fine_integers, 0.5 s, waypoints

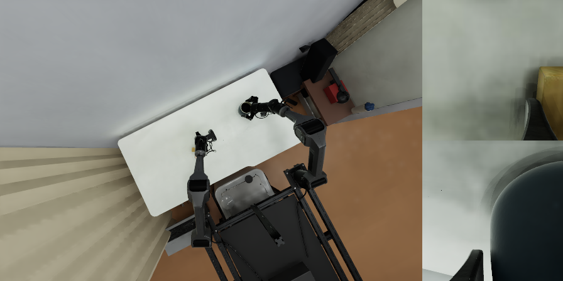R 503 -261 53, 39 42 -82, -73 68 0, 100. L 436 98 15, 0 1 -100, -100 1 0, 28. Camera 368 68 1048, 5 -3 -100, -46 -89 0
50301,-26050,5305,-10182,23536,3238,9975,43575,9808,1453,-22101,22223,31,2812

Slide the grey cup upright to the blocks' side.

50323,-26071,5309,-10190,23538,3238,4948,43550,9817,1395,-22102,22199,15,5392
